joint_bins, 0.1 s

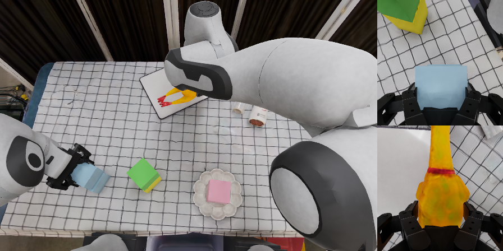R joints 8 27 16 -106 -6 133 37, 587 5 139, -1 4 -100, -83 -56 -1, 66. L joints 11 -23 17 -170 -5 136 99, 249 339 119, -11 -26 -96, -92 39 0, 60. Camera 147 3 839, 37 2 -93, 7 -100 1

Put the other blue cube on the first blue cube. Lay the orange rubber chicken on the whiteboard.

131 135 128 138 127 124 128 80 128 128 128 128 128 128 128 61
